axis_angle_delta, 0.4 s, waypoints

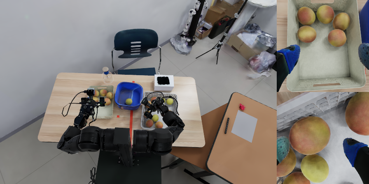R 315 -130 54, 7 25 -96, 88 -46 -5, 70. L 341 240 192, 72 -1 -70, 4 -100 6, 79. Camera -185 -45 1231, 49 0 -87, 3 -100 2

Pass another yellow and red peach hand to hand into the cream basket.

right position: -0.6 0.5 -2.4; rotation: 0.13 0.97 0.19 1.2; gripper: 5.3
left position: 0.0 0.0 0.0; gripper: 8.0
